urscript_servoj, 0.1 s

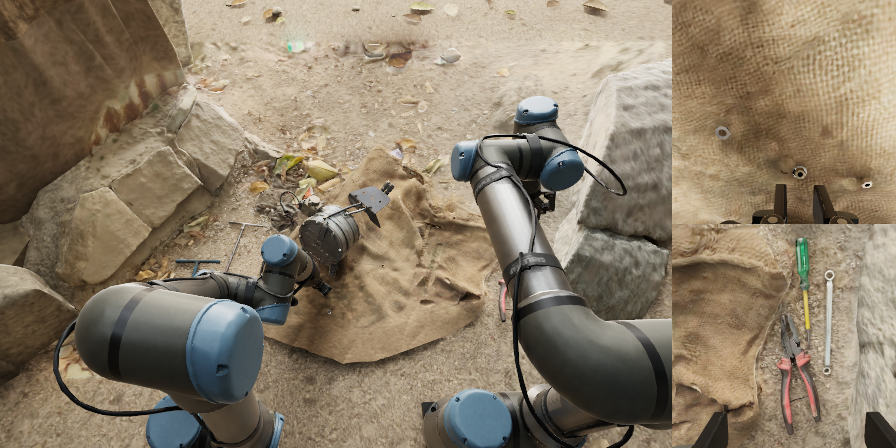R joints -89 -90 -97 -92 80 22, 450 -474 282, -14 -21 -97, -32 -92 24, 87. L joints -101 -99 -139 -19 77 210, 379 30 50, 15 -23 -96, 68 73 -7, 21. Camera -112 -24 1110, 55 0 -83, -1 -100 -1
servoj([-1.5547, -1.5795, -1.7014, -1.6036, 1.3916, 0.3772]) # right
rq_move(1) # right
servoj([-1.7639, -1.7260, -2.4326, -0.3382, 1.3417, 3.6633]) # left
rq_move(194) # left

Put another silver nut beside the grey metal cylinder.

rq_move(0) # right
servoj([-1.7263, -1.7498, -2.4327, -0.3446, 1.2803, 3.8472]) # left
rq_move(193) # left
